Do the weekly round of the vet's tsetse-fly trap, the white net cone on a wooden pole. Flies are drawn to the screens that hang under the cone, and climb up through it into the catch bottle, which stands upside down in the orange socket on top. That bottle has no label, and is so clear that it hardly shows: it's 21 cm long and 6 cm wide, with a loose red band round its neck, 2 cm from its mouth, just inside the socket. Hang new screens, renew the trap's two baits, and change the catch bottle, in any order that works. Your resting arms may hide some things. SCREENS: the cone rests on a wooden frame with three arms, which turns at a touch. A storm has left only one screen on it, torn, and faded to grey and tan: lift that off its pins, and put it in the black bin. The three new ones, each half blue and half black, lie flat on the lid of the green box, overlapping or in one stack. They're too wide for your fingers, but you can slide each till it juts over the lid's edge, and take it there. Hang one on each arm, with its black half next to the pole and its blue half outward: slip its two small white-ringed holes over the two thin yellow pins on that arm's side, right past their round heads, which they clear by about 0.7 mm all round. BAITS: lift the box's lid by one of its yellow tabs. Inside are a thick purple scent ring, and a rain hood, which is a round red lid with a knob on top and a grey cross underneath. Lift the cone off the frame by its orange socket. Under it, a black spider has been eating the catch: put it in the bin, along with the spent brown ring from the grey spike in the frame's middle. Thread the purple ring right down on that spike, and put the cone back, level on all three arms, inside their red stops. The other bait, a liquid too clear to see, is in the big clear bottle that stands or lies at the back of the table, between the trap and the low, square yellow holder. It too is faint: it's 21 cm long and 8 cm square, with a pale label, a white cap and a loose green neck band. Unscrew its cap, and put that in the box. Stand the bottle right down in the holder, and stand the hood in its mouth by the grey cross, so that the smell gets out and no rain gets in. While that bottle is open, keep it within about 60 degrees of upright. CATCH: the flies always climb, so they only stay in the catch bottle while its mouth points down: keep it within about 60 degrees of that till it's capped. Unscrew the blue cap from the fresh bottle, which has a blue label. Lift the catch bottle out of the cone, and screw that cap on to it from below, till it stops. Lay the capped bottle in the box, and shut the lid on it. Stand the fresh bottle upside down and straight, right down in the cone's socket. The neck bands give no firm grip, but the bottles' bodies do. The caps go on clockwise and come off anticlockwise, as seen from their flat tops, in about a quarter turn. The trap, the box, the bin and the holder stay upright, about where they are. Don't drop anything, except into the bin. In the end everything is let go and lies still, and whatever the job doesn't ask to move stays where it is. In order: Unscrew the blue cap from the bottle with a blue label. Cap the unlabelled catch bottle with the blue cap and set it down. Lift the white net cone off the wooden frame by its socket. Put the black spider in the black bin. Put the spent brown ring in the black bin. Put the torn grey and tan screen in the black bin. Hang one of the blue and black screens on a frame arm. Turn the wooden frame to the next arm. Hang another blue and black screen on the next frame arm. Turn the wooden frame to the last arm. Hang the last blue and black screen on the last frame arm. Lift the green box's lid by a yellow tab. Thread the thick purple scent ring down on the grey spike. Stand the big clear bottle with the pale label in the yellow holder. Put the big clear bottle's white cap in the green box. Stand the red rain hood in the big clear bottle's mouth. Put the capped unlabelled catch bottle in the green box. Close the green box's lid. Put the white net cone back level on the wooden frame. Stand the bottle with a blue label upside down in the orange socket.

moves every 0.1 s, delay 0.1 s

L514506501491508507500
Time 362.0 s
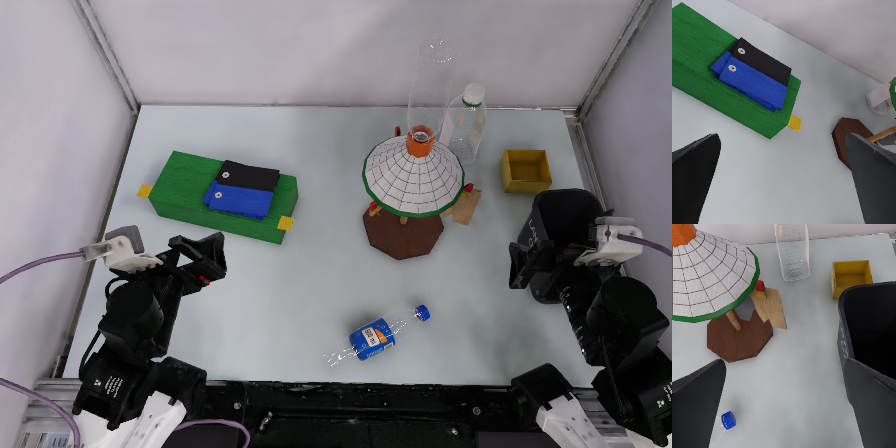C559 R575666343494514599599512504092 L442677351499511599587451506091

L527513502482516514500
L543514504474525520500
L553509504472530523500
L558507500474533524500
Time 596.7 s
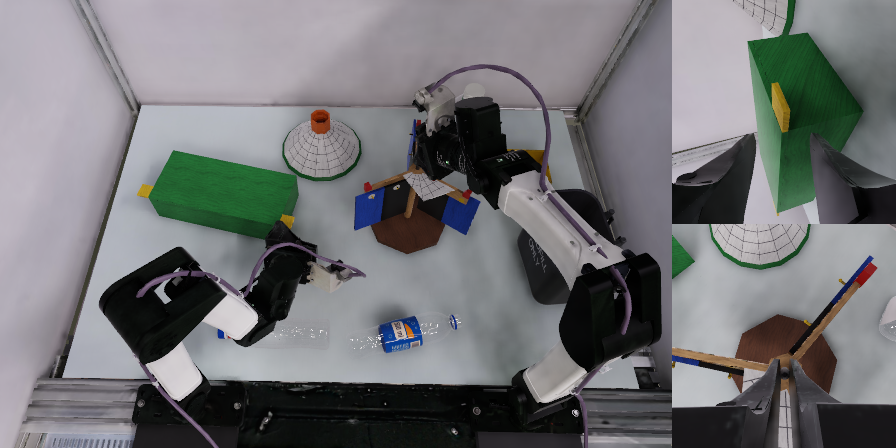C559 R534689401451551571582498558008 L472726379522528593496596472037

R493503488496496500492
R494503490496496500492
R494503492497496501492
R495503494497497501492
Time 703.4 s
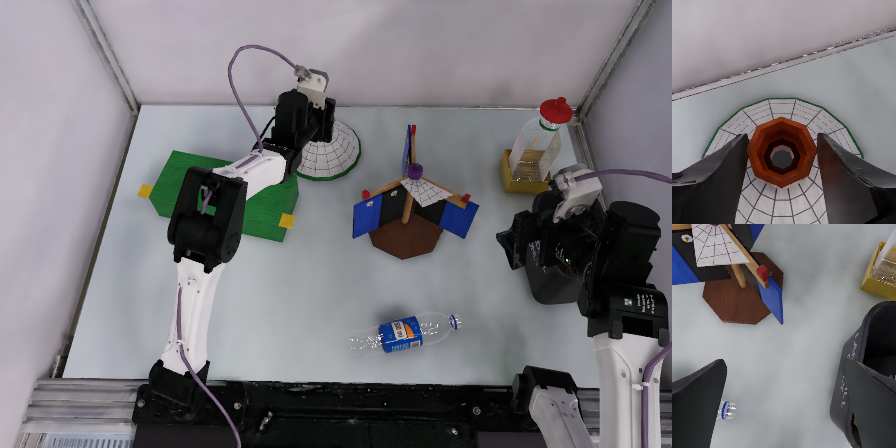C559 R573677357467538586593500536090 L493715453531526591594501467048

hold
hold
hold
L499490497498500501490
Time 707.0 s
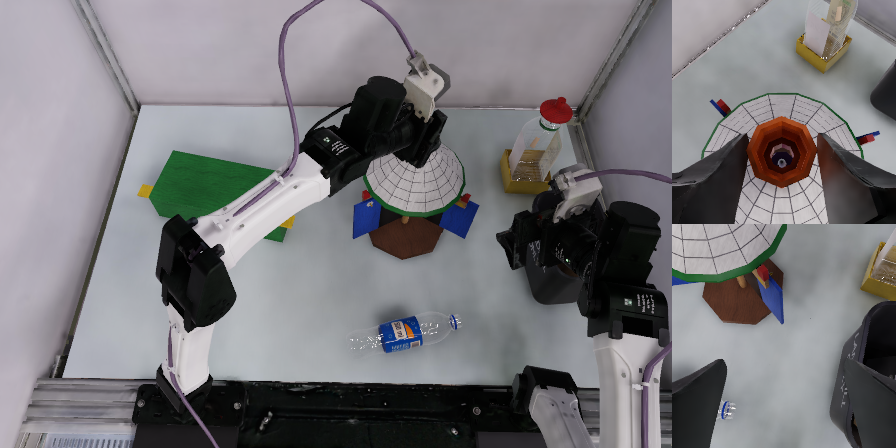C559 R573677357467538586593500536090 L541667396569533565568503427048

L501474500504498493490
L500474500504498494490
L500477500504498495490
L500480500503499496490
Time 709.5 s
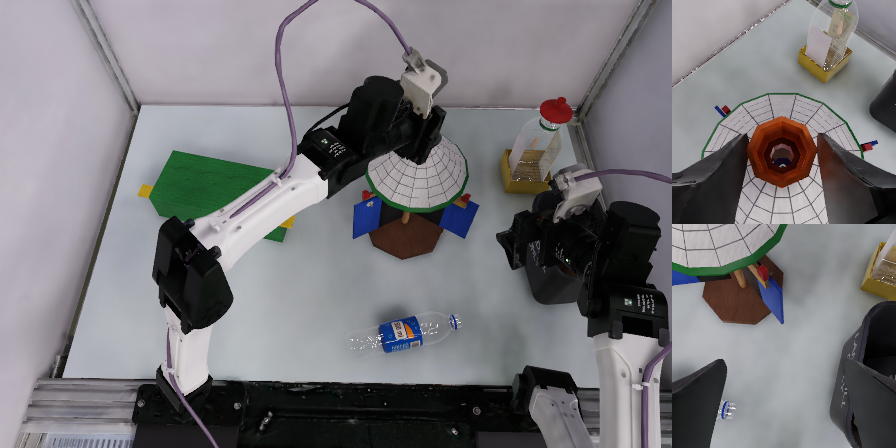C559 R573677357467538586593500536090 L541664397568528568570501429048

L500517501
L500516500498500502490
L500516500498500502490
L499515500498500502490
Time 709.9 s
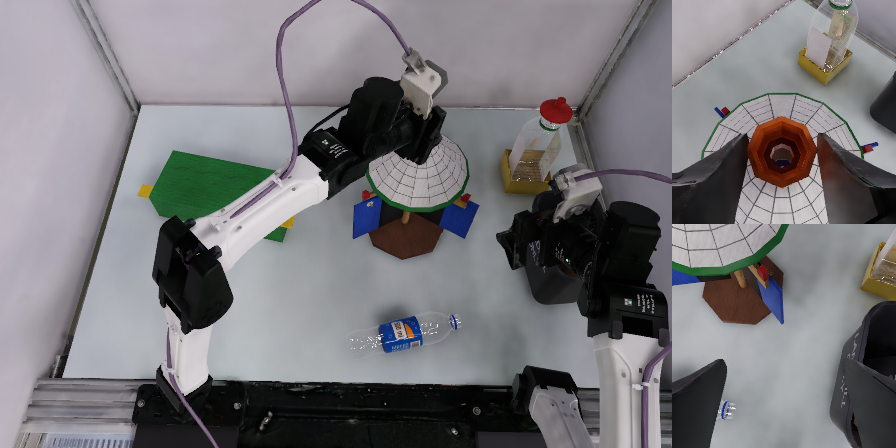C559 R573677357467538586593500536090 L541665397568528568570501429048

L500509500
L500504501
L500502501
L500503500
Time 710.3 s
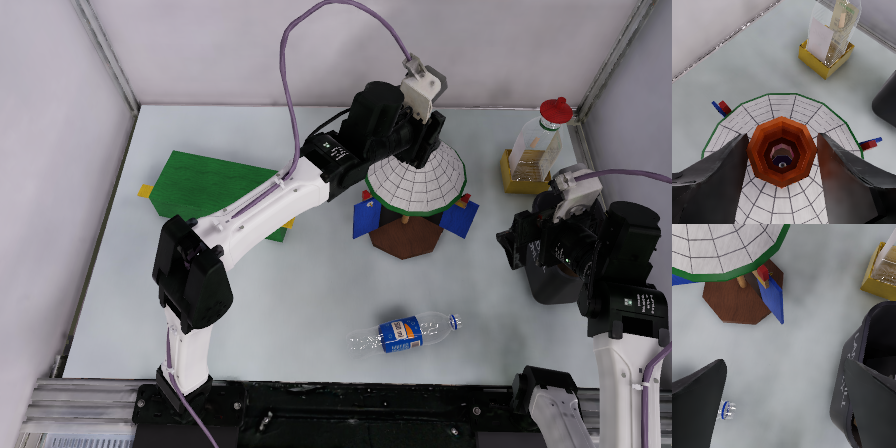C559 R573677357467538586593500536090 L541668397568530567570501429048

L500503500
L500503500
L500503500
L500503500
L499503500
L499502500
L500502500
L499502500
R490508494494495493500 L499502500499500501520
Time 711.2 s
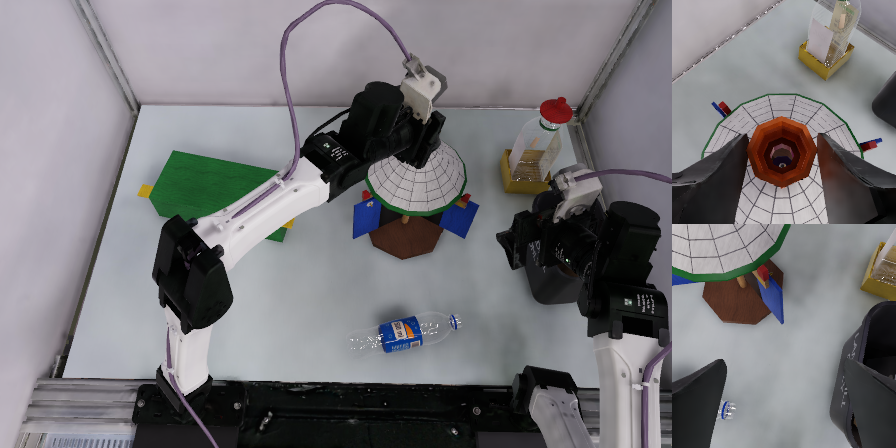C559 R573677357467538586593500536090 L541668397568529567570501429048

R480516488488489486500 L499502500499500501520
R461521485483479479500 L499502500499500501519
R452522484481473476500 L499502500
R450528484480471473500 L500502500
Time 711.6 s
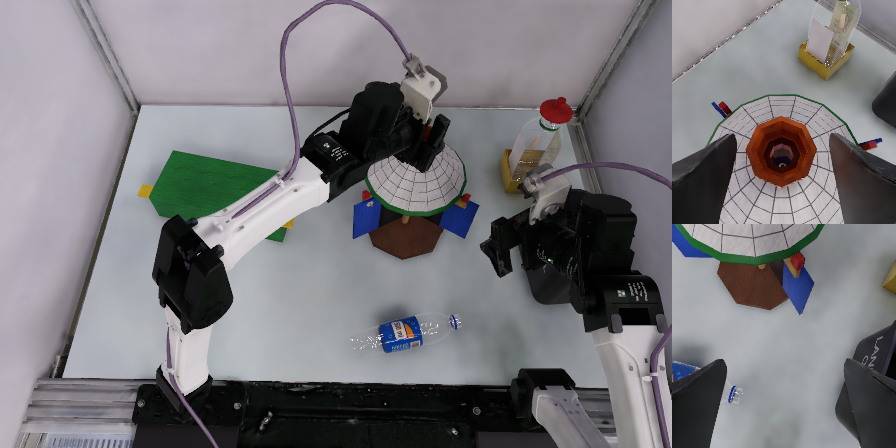C559 R563680355458549576586495551090 L541668397568529567570501429066

R452534484481470471500 L500502500
R455541481482470469500 L491501491498500502500
R457543479484469469500 L482499483497500503500
R463546474486469468495 L473485473498501502500
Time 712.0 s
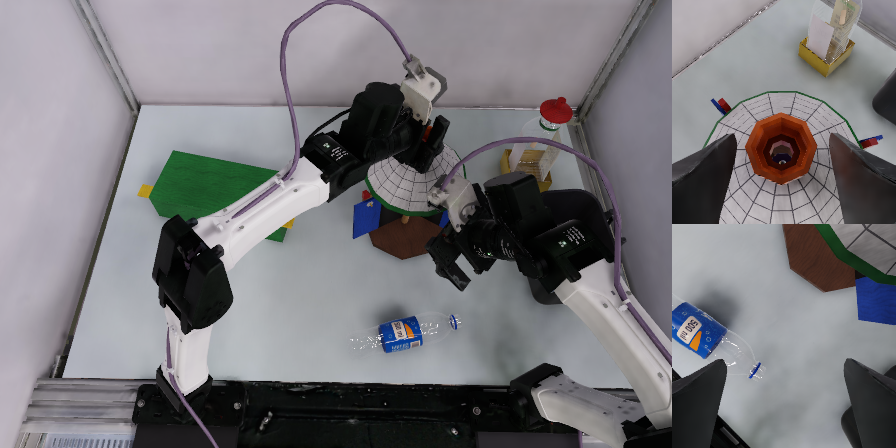C559 R543693350452575545559490580090 L540669396567531567570501429066

R467543471489467469495 L468469466
R475543468491466469495 L455463474502500499500
R481543467491465469500 L443470483501499500500
R490541466492465470500 L429490493499496503500
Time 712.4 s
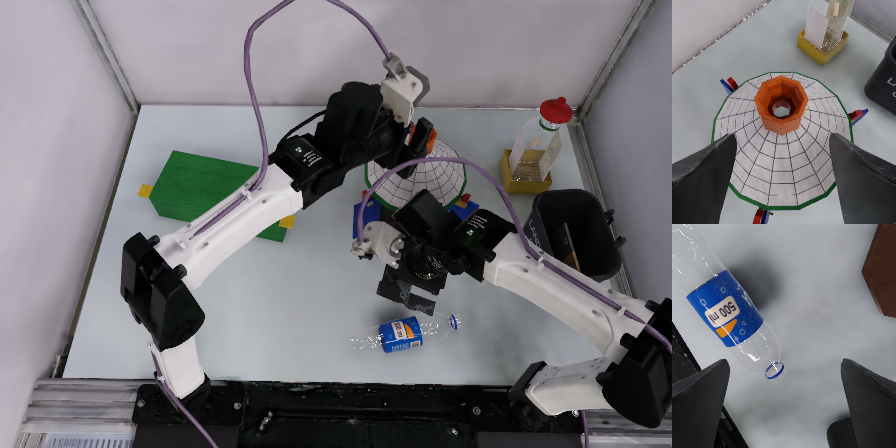C559 R529710340465592517524491597086 L530659388568531567570501429066

R495537466492465471500 L419504502497494505500
R501529470493471476500 L417514498496494507500
R505521474494475480500 L419517491496495507500
R508509485497485486500 L422517483496496506500
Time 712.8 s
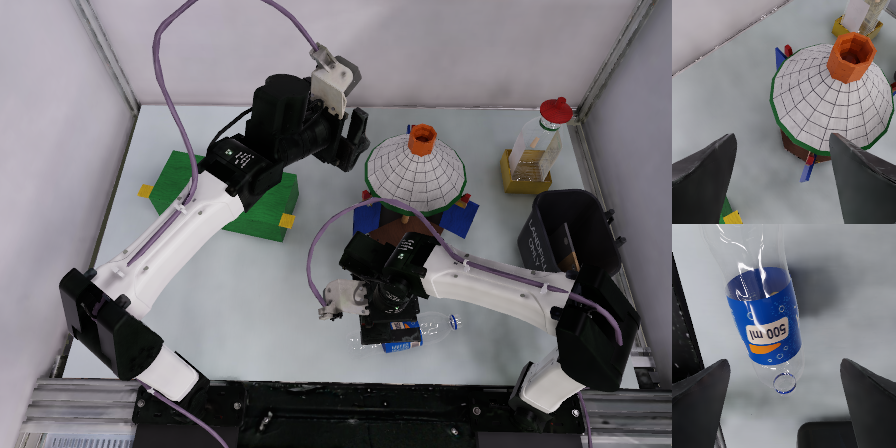C559 R525723329486599501489498599085 L504657389560533573577502437066

R509500492498491491500 L423517477497496505500
R510496496499496493500 L427522471496496504500
R510495497499497494500 L430526466496496504500
R509496496499498494500 L436532460495496503500
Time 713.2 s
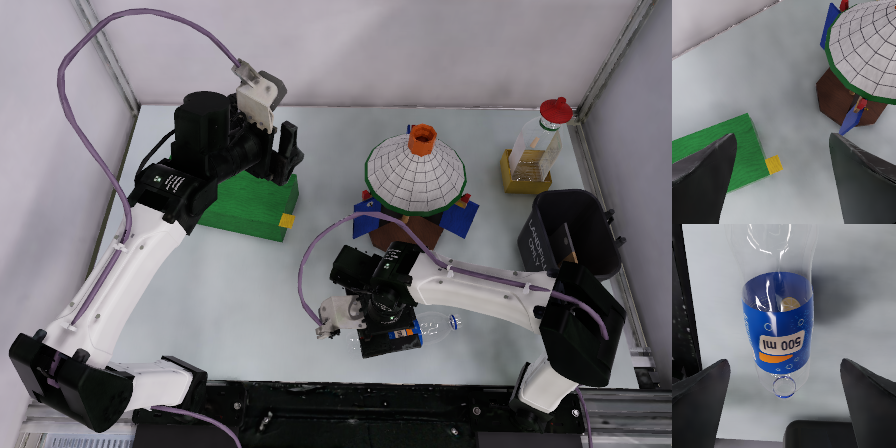C559 R525726327491600498480500598085 L477659383550536579584503445066

R509496496499498494500 L439536457494496503500
R508496496499498495500 L445542454494494502500
R507498496499499496500 L450544453495493501500
R505500497499499497500 L463543460495494501500
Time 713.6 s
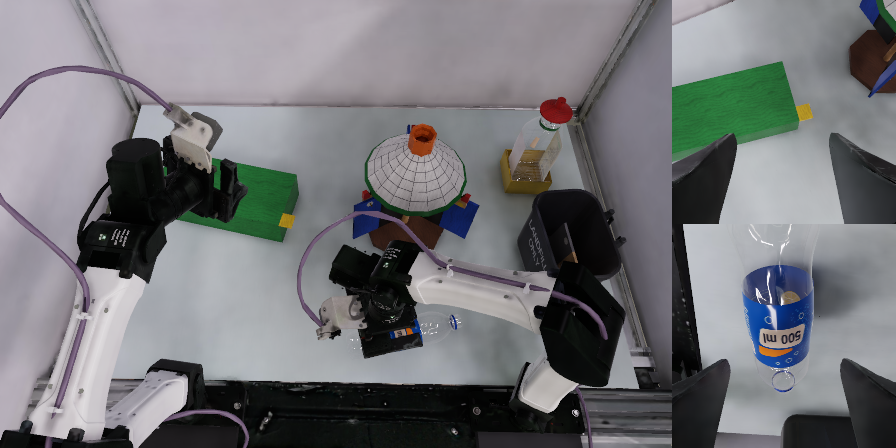C559 R526725327494600498479500598085 L454667370539538584590503456066

R503500498 L473537468496495500500
L489525484496500500500
L498520494495502500500
L504514500495504500500
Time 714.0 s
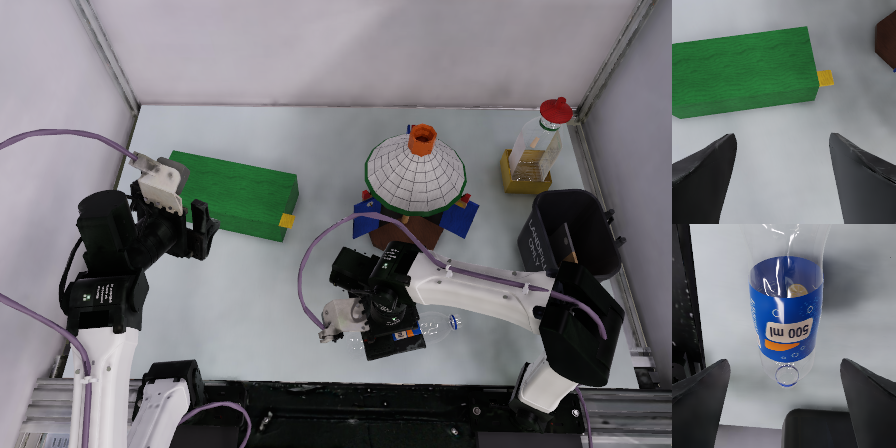C559 R528725326496600498478502598085 L444674360531537588594503465066

L504512501496504500500
R498500501 L504511501496504500500
L503511501496504500500
L503511501496503500500
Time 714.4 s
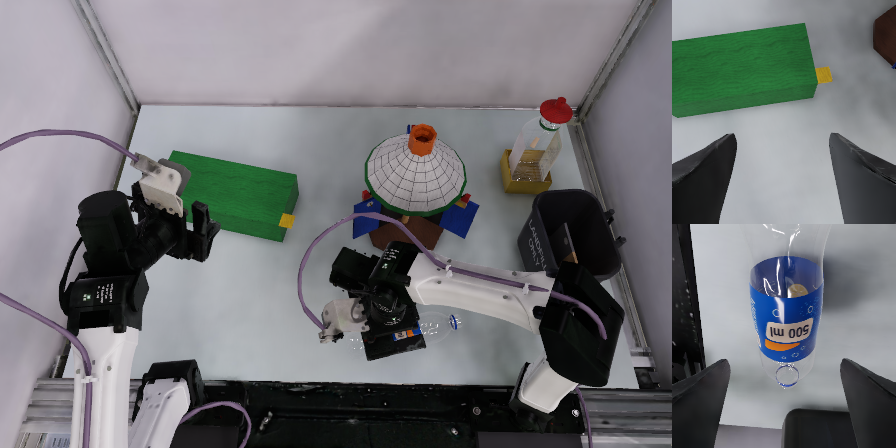C559 R528724326496600498478502598085 L445675360532538587593503464066

L502508501497502500500
L500504500
hold
hold
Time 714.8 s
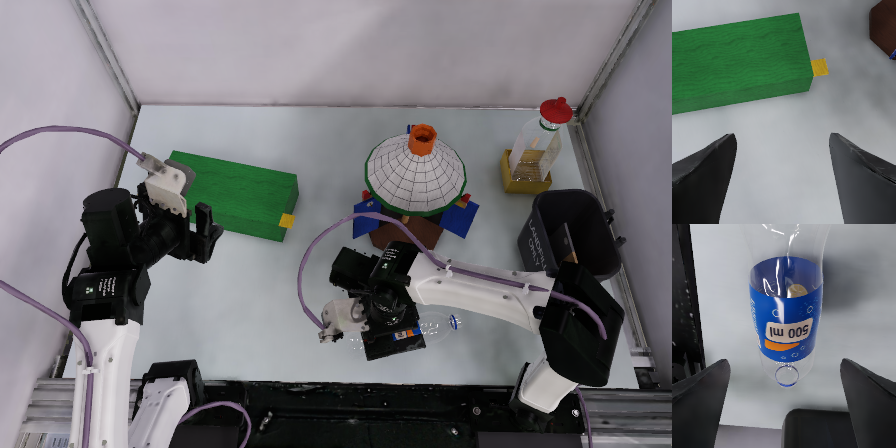C559 R528724326496600498478502598085 L445678360535541584592502461066

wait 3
R495514503501500502500
R490528505502500503500
R491538505502500503500
R497545502
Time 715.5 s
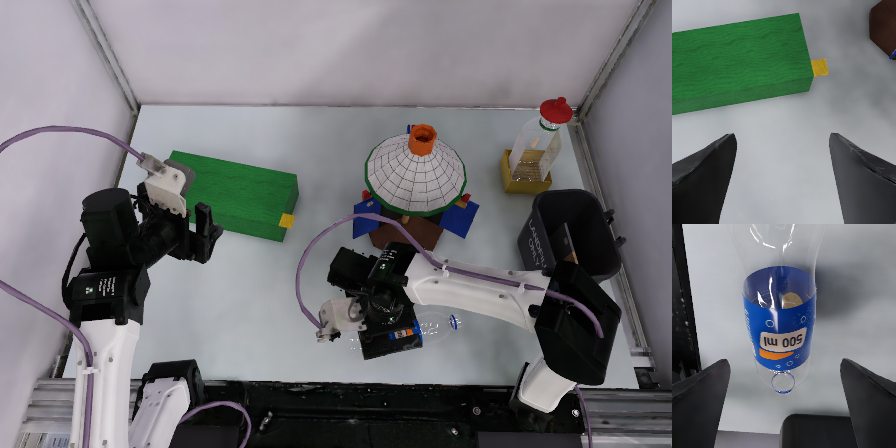C559 R526727327495600498478500598085 L445678360535541584592502461066

R503542498500500499500
R506537497500500498500
R504526498
R504516498
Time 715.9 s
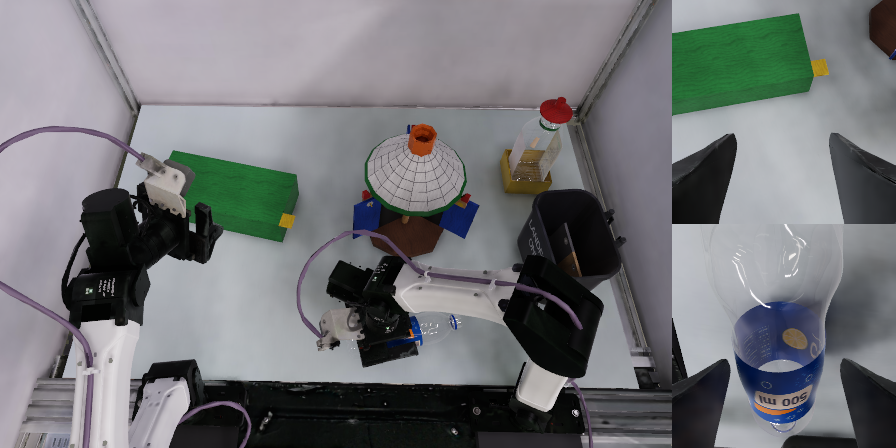C559 R527738327497600497478502598085 L445677360535541584592502461066

R502509499
R503506499
R505506498
R505506497
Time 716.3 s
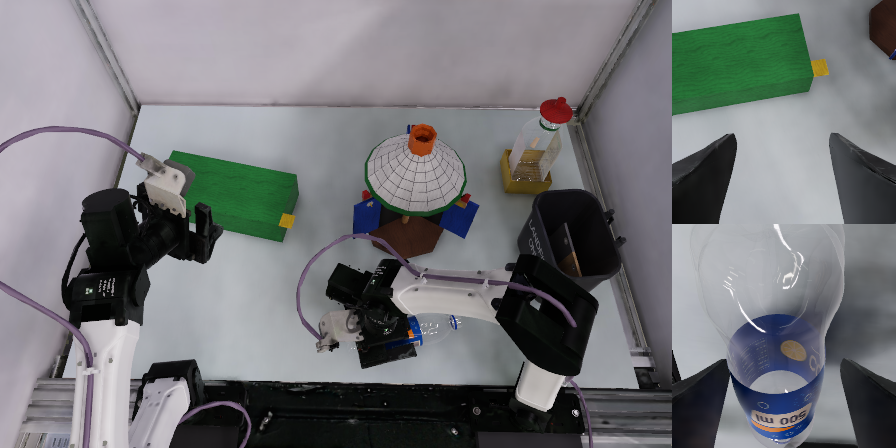C559 R526740327496600498478501597085 L445677360535541584592502461066

R505505497500500499460
R503503498500500500460
R501501500500500500460
R500500500500500501460
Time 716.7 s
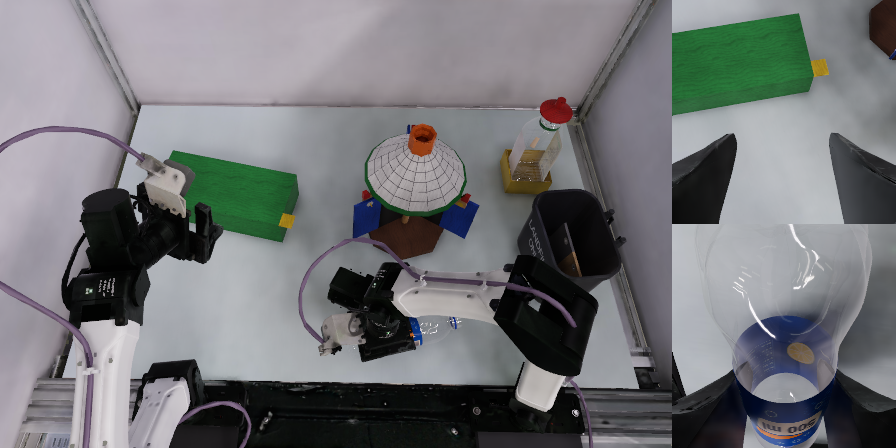C559 R527742326498600498477502597050 L445677360535541584592502461066

R500500500500500501460
R500500500500500501460
hold
hold
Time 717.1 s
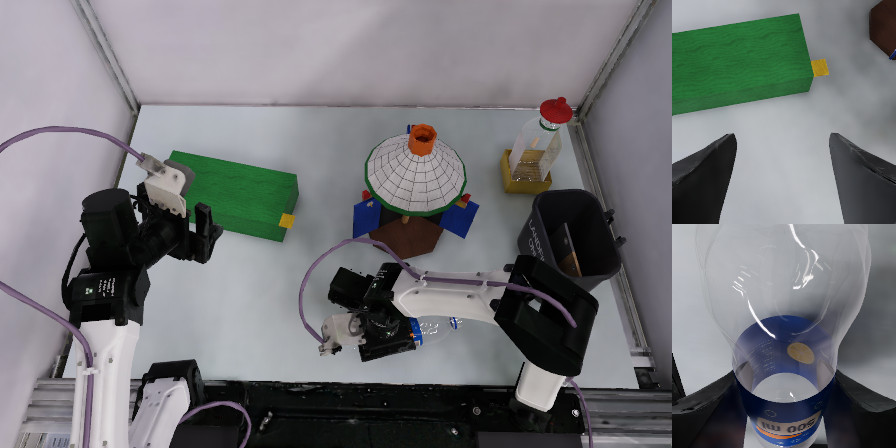C559 R527742326497600498477502597050 L445677360535541584592502461066

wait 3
R503488499499501498490
R507476498498501497490
R504468499499501498490
R498461502501500501490
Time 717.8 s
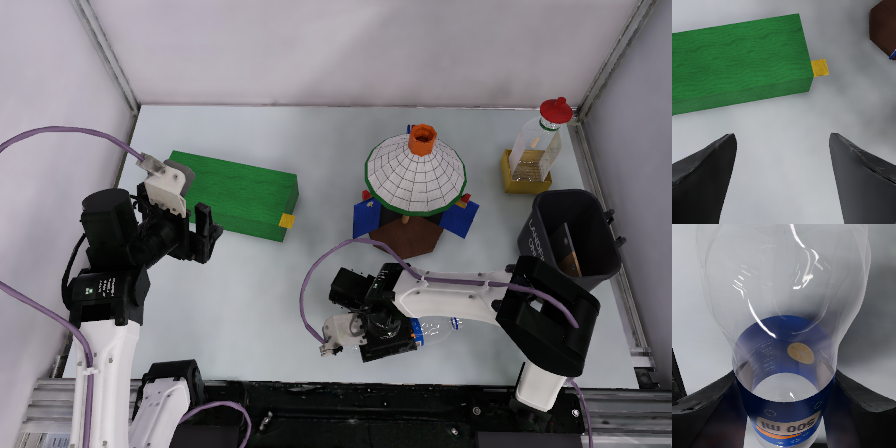C559 R528741326498600497477502597050 L445677360535541584592502461066

R494467504
R496476503
R497472512506508502490
R495462523512515504490
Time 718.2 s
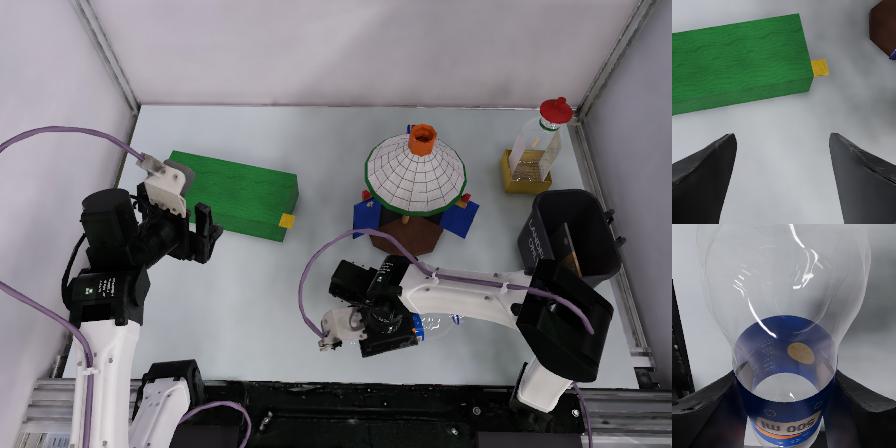C559 R527735326496600499477500597050 L445677360535541584592502461066

R489440536520522512490
R487423544525527519490
R495412544526530524490
R503408542526531526490
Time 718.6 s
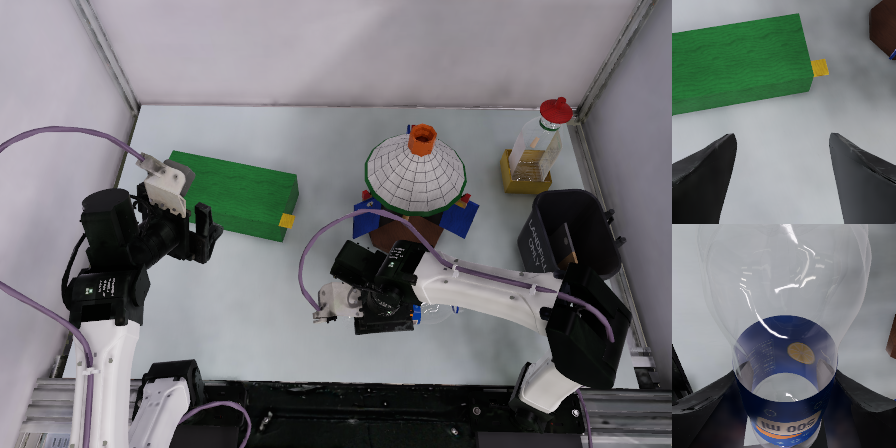C559 R524721335486598516495483598050 L445677360535541584592502461066

R514409538524533528490
R521410535523533529490
R526410534523534532490
R527407534524533535490
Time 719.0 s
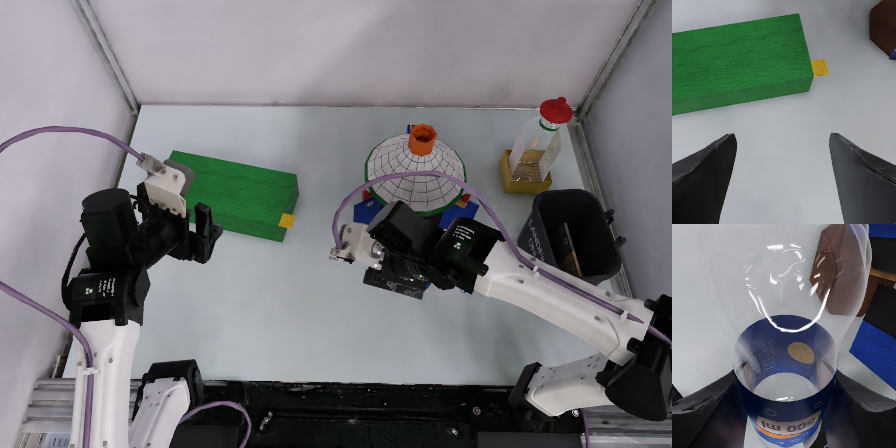C559 R527697346469584545530464588050 L445677360535541584592502461066

R525405537525533538490
R521401541527532540490
R514399547528529541490
R508398551528527540490
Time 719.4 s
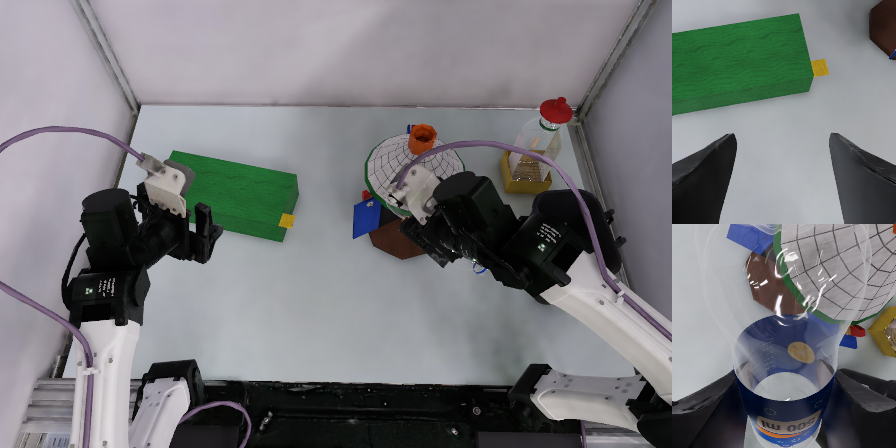C559 R536673356464561571566463566050 L445677360535541584592502461066

R503398556528524539490
R500398559528522537490
R493405566526520534490
R487412569525517532490
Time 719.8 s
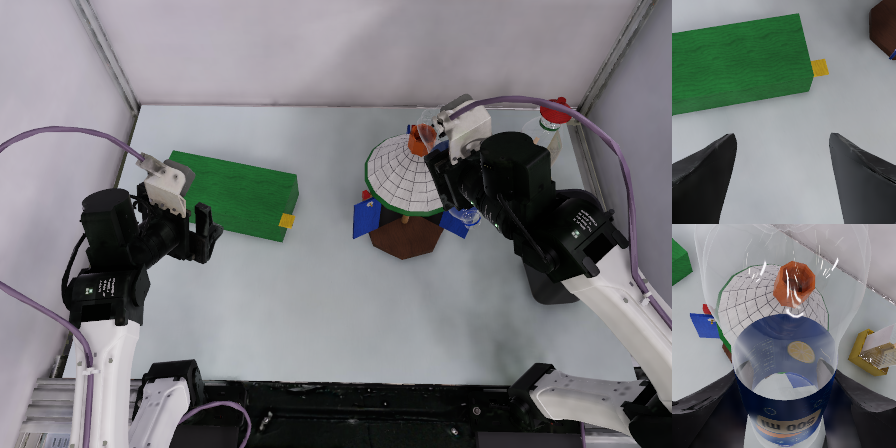C559 R538649371468532589588475540050 L445677360535541584592502461066

R484420570524514529490
R486424567524513528490
R492438557522511524490
R496450547520509521490
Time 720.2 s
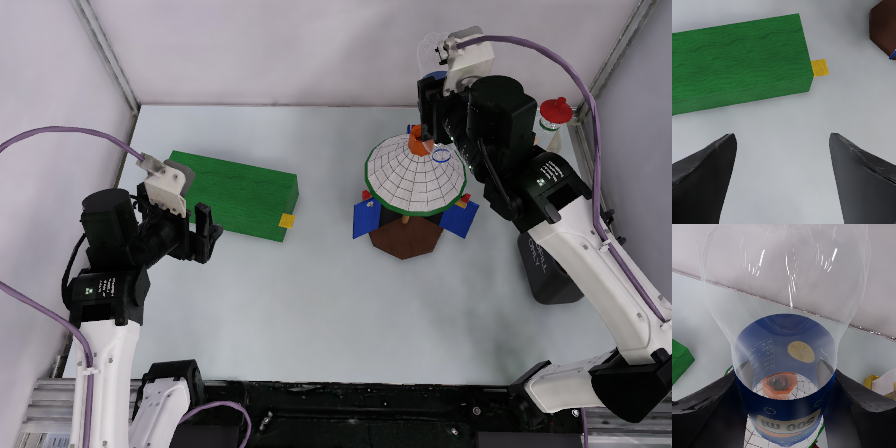C559 R533635392476512596596488525050 L445677360535541584592502461066

R501475528514506515490
R503492515510504511490
R503496507507503508490
R504492503506503506490
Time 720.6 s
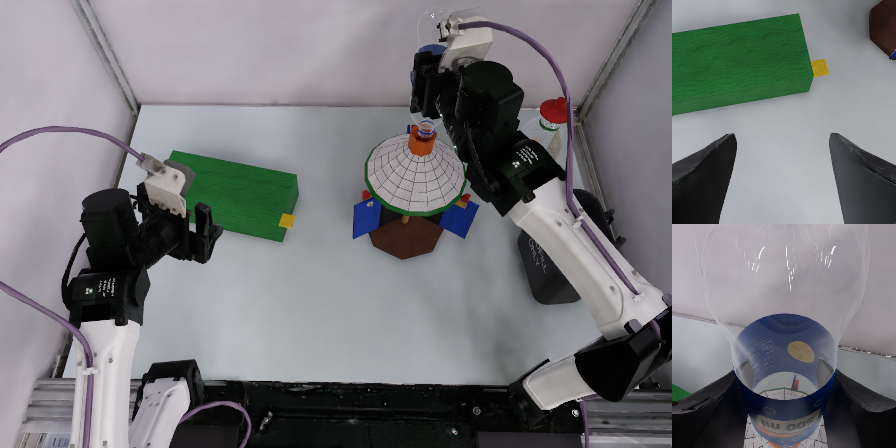C559 R531634402480502598598495520050 L445677360535541584592502461066

R505480500506502506490
R505478499506502506490
R505478499506502506490
R505478499506502506490
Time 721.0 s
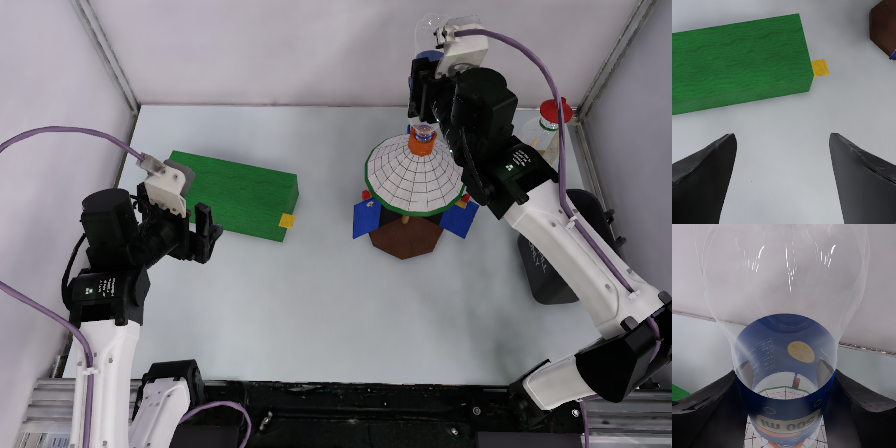C559 R531636402480502598598496520050 L445677360535541584592502461066

R505479499506502505490
R505482499505502504490
R504486499504501503490
R502490499502501502490
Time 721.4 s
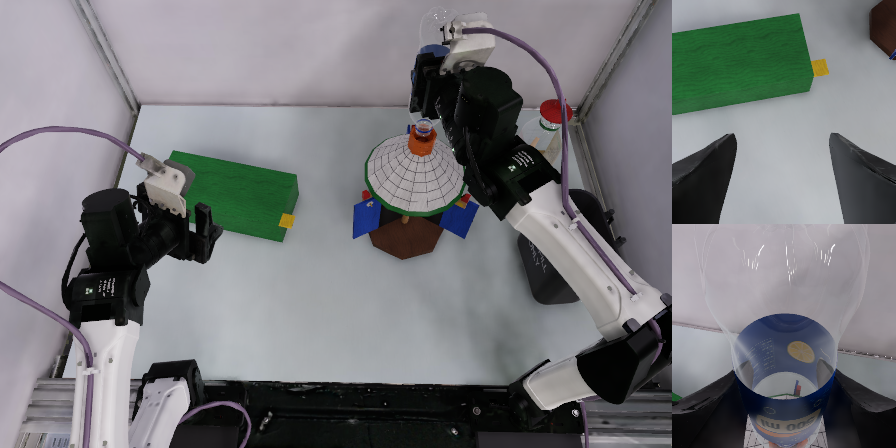C559 R532633402482498598598499518050 L445677360535541585592502461066

R500495500
R499497500
hold
R498502500
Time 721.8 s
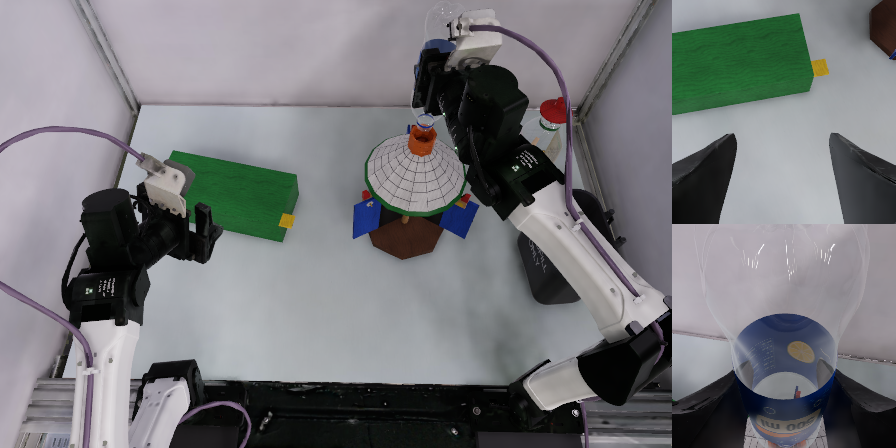C559 R533630402483495598598500517050 L445677360535541585592502461066

R498504501
R498505501
R499505501
R499505501
R499505501
R499505501
R499508500
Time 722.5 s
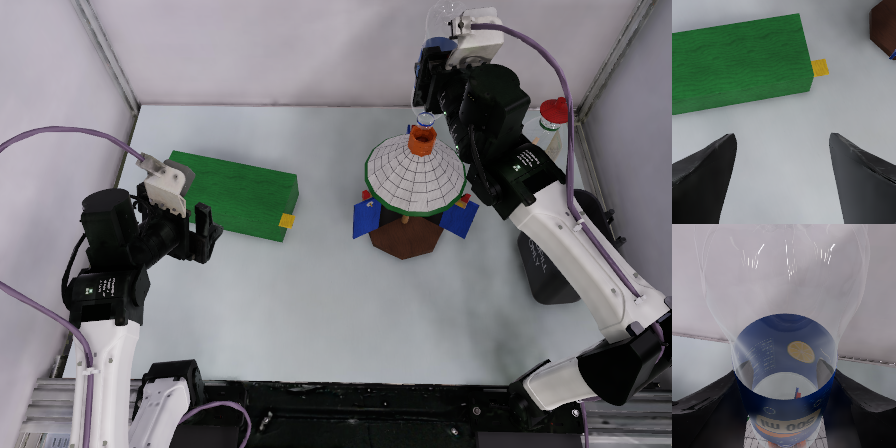C559 R533630402483495598599501517050 L445677360535541585592502461066

R499511499500499500490
R498515499
R499519499
R499517498
